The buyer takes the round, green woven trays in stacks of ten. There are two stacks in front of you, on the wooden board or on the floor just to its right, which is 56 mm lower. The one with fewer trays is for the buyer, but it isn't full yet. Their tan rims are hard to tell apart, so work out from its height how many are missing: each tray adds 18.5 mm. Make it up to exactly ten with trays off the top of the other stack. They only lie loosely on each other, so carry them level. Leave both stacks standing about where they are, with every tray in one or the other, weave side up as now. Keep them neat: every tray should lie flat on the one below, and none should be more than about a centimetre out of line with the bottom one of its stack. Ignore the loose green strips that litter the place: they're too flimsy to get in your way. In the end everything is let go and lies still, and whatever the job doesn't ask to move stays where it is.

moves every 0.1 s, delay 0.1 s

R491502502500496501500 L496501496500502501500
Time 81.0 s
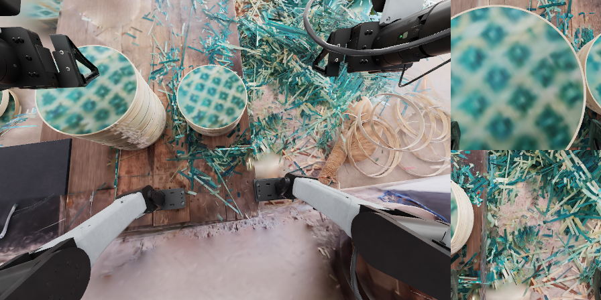C579 R561568313493589544599502511098 L427565300497587550600498509098

R483504505501491503500 L492502492500503502500
R469507509501485505500 L486503485501504502500
R458510511501480507500 L484502479502504501500
R464508510501483506500 L490499483503505501500
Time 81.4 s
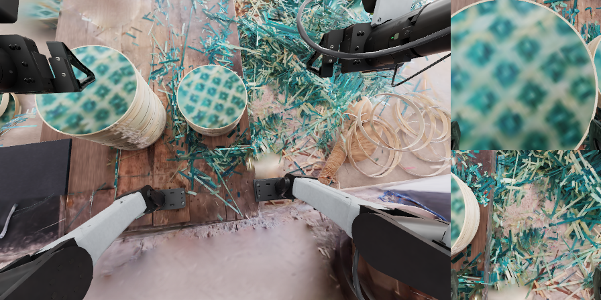C579 R554570314486589543598505521098 L422567297495587549599500510098

R463508510501482507500 L492498484503505500500
R461508511502481508500 L492501483502506498500
R464508509502482507500 L492503484501504498500
R460509510502481508500 L493504482501506498500
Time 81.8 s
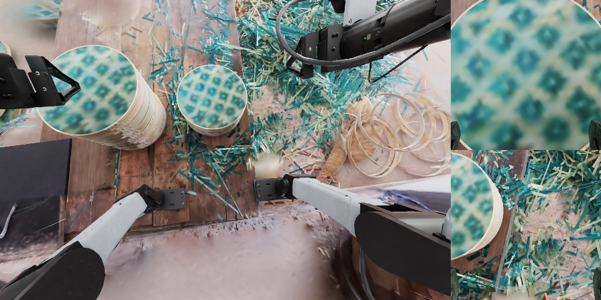C579 R544573317474588540592511537098 L416567291494586550599500511098

R457508511502479508500 L494505482501508498500
R462506510502481507500 L495504484501507498500
R460507509502480508500 L495505485501509499500
R457508509502479508500 L495506484502510500500
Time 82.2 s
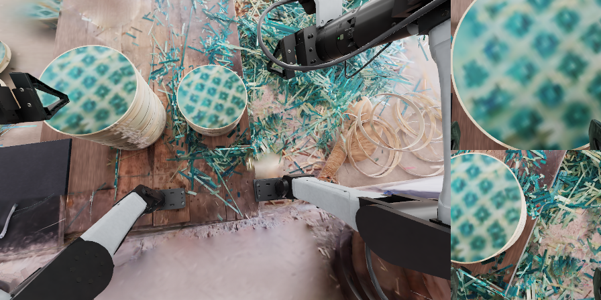C579 R533575320461585535583516553098 L411569286496586550600500508098

R463506506502482507500 L495505486502509500500
R460508507502480508500 L496506486502510501500
R458508507503479508500 L495505486502512502500
R462507505503481507500 L496505488502510501500
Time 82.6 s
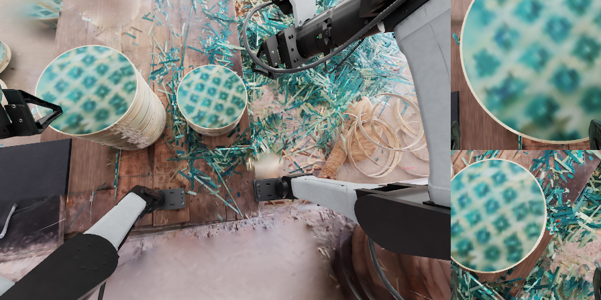C579 R522578323451582529572519567098 L406571281496586550600503503098

R459509505502480508500 L496506488502511502500
R457509505503479509500 L496508488502512501500
R462507503502482508500 L497508489502510500500
R459507503503480509500 L496508489502510500500
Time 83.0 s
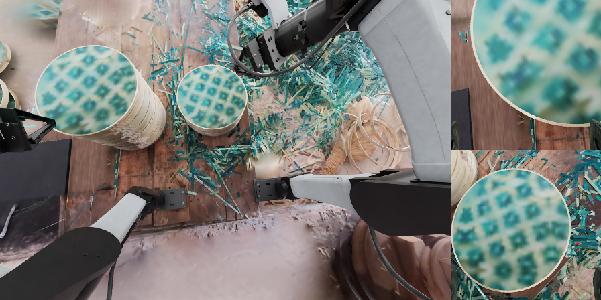C579 R511582324442579521558522578098 L402574276496586551600506498098

R457507503503479509500 L496508489503510500500
R461506502503481509500 L498507490503508500500
R458506502504480509500 L499508490503507499500
R456503503505480511500 L499508491504507498500
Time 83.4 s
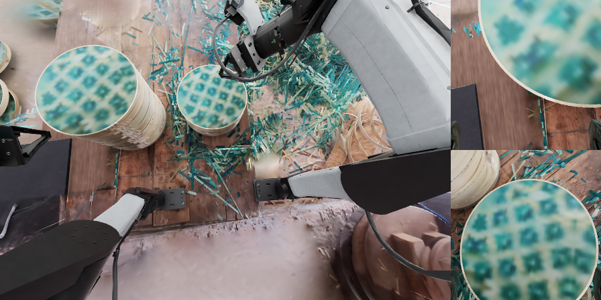C579 R502586325436576512545525586098 L399576273496586551599509494098

R459500502505482510500 L499506492504505498500
R457502502505481511500 L499508493504504496500
R455503501505480512500 L501509495505504495500
R459501501505481511500 L501508496505503495500
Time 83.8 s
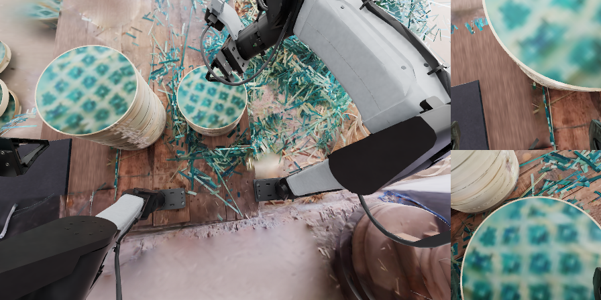C579 R489591326429570502527525593098 L395579268496585552599508493098

R456504500505480512500 L501510497505504494500
R455504499505479512500 L501511498505504493500
R460502498505481512500 L501511499505504493500
R458503497505480513500 L501515501505505492500
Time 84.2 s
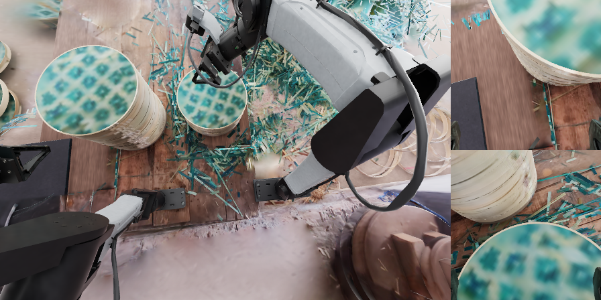C579 R478595327424565492509523597098 L393583266501585553600504491098

R457504495505480513500 L501517502506506492500
R463502496504482512500 L502514503506506493500
R460505494504481513500 L501518504506509494500
R459506493504479514500 L501521506507512495500
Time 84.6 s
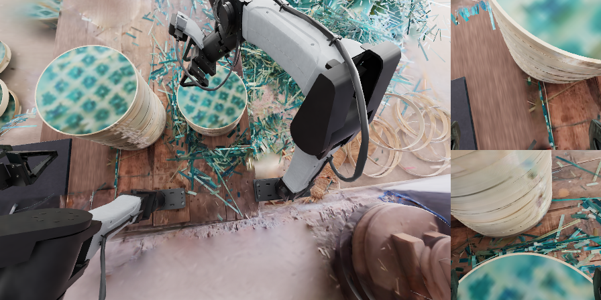C579 R467599328421559482492519598098 L392590266509584553599499485098

R466503493504483513500 L503518506506511495500
R465506490504481514500 L503523507507514495500
R467506488504481514500 L503523507508516496500
R470503491504484513500 L504521507507515496500
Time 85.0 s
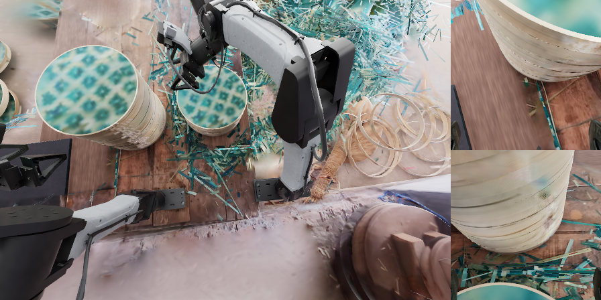C579 R457603327419552472475512596098 L391598267520582553596495472098

R473505489502485512500 L505520507507515497500
R477504487502486511500 L507516507508515499500
R477501490502487511500 L508515507508514498500
R481502489501488509500 L508513507508513497500
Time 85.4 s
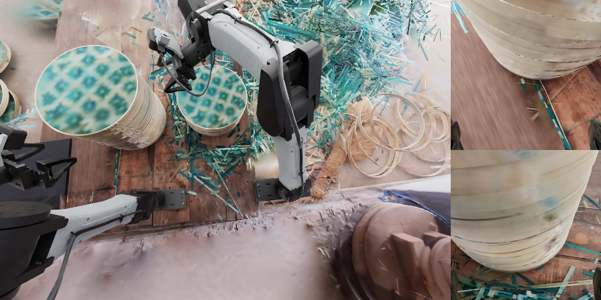C579 R451605326418547466464505593098 L391605267527581552591496460098

R484502488499490507500 L508509507507510497500
R487503487498492506500 L508505507507508497500
R489503487497493505500 L509503507506507497500
R489503487497493504500 L509503507506506496500
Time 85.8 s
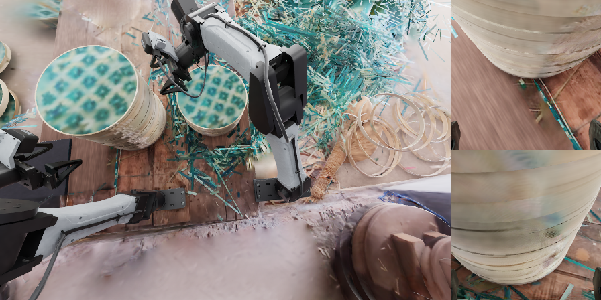C579 R448606325418544463459501591098 L390608267529580552588498453098

R489504488497493504500 L510504507506506495500
R489504489497494504500 L510504507506506495500
R492502489497495503500 L510501507505504495500
R495501490497496503500 L510499506505503495500
